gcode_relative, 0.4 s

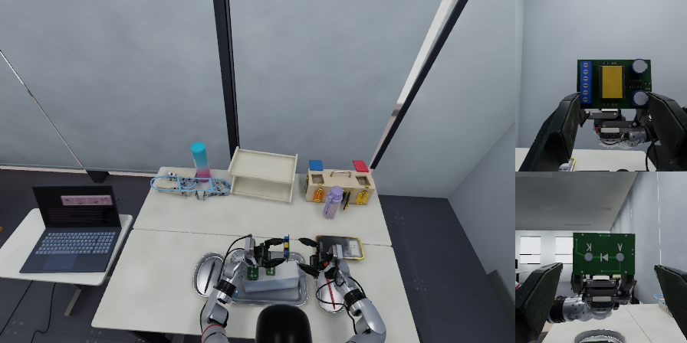R 307 -71 270, 7 82 57, 100 -7 -3, 81. L 309 -11 274, -1 -83 56, -100 3 2, 58. Camera -75 47 1052, 68 3 -73, 5 -100 0

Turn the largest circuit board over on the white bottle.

T1 G91 G1 X-0.6 Y0.5 Z0.9 A-0.1 B-0.2 C0.3 S81.5
T2 G91 G1 X-0.1 Y-0.7 Z0.4 A-0.9 B0.2 C-0.3 S45.6
